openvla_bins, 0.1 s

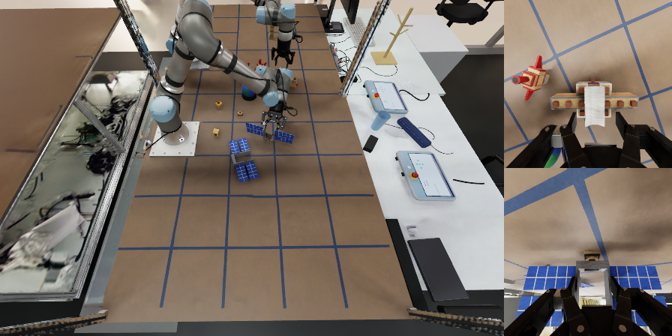R 101 -199 1179, -24 94 24, 95 28 -16, 62. L 183 -630 1321, 2 49 87, 93 32 -20, 68. Camera 991, -1 -49 -87

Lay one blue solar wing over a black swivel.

128 127 128 128 128 128 65 128 128 128 128 128 128 196
